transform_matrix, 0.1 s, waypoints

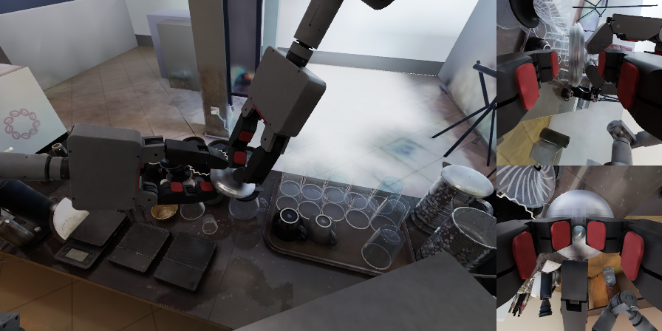R 544 -124 287, 0 42 -91, -100 -1 -1, 3. L 546 -70 294, 1 -94 -35, 2 -35 94, 77. Base. Head -18 42. Camera 133 -18 702, 70 -23 -67, -31 -95 0
right matrix: 0.013 -1.000 0.003 0.544 -0.909 -0.010 0.417 -0.124 -0.416 -0.008 -0.909 0.287; gripper: 0.003
left matrix: 1.000 0.021 0.007 0.546 0.014 -0.347 -0.938 -0.070 -0.017 0.938 -0.347 0.294; gripper: 0.077
base: 0.000 0.000 0.000
head: -0.313 0.731

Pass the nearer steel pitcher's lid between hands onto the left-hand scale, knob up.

right matrix: 0.011 -1.000 0.002 0.543 -0.909 -0.010 0.418 -0.122 -0.418 -0.007 -0.909 0.288; gripper: 0.000
left matrix: 1.000 0.021 0.007 0.549 0.014 -0.347 -0.938 -0.076 -0.017 0.938 -0.347 0.292; gripper: 0.001
base: 0.000 0.000 -0.001
head: -0.312 0.730
